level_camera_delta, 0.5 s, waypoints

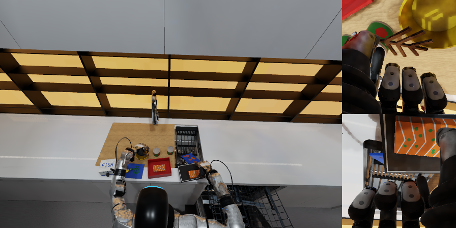R 199 860 347, -29 96 -1, 11 2 -99, 51, tips -10 -64 143, -9 -129 145, 3 -82 91, 19 -84 92, 32 -91 85. L -145 879 471, 49 85 -17, 31 1 95, 10, tips 0 90 135, 0 115 137, 6 89 85, 19 95 84, 32 100 78. Camera 963, 2 71 71, 100 -3 0

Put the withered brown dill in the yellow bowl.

R500500500500500500504t500499500i500501500 L477524520494477500490t500500500r500500500
